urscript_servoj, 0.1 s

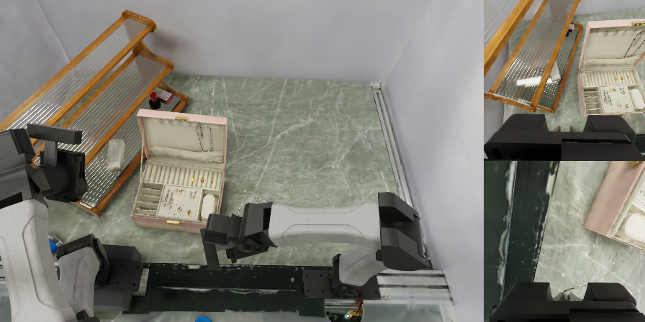R joints 81 87 62 -60 13 -25, 93 -81 89, 24 5 -97, 93 26 25, 12. L joints 28 38 49 -68 21 28, 147 326 239, 62 -11 -77, -16 -99 1, 16. Camera -183 -2 922, 52 -3 -85, 1 -100 4
servoj([1.4168, 1.5143, 1.0860, -1.0512, 0.2337, -0.4412]) # right
rq_move(215) # right
servoj([0.4949, 0.6607, 0.8620, -1.1788, 0.3723, 0.4863]) # left
rq_move(200) # left

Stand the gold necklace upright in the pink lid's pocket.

servoj([1.4118, 1.4825, 1.0719, -1.0243, 0.2382, -0.4078]) # right
rq_move(230) # right
rq_move(199) # left
